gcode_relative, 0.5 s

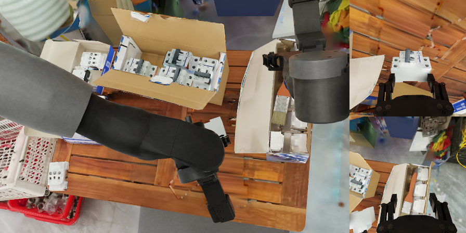R 427 -228 225, 57 5 -82, 8 -100 0, 61. L 287 -54 79, 24 8 -97, -31 95 0, 61. Camera 126 -187 839, 28 26 -92, 6 -97 -25

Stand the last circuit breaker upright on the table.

T1 G91 G1 X0.0 Y0.0 Z0.0 A0.0 B0.0 C0.0 S60.3
T2 G91 G1 X0.0 Y-0.3 Z-29.0 A-0.1 B-0.2 C-0.1 S60.2
